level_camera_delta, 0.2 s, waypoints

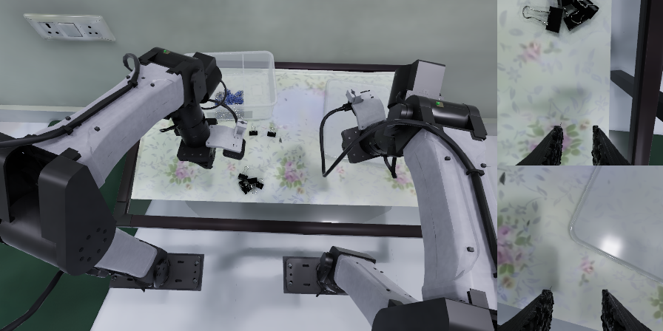R 229 506 255, -4 93 35, 96 -6 27, 34. L -93 544 233, 12 97 -19, -9 -18 -98, 22. Camera 662, 0 93 38, 100 0 0

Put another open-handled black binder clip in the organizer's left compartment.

R490493488497495506501 L530519491495525506499
